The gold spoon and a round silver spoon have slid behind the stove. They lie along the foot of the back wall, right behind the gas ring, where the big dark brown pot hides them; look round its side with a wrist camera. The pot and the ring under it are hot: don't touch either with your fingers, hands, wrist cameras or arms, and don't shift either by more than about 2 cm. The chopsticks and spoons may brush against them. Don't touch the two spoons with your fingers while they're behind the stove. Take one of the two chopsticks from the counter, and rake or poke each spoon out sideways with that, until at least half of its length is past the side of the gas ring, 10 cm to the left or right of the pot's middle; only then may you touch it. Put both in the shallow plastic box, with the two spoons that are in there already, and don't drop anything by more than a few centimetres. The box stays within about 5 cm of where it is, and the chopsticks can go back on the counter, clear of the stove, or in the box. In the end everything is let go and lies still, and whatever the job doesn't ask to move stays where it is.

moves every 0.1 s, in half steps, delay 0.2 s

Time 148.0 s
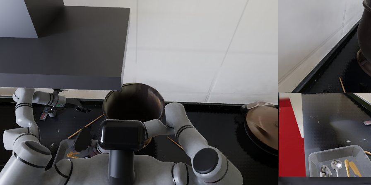C544 R437708356438577515524500597052e539641361 L434702431559570541557500418066e404649349

done
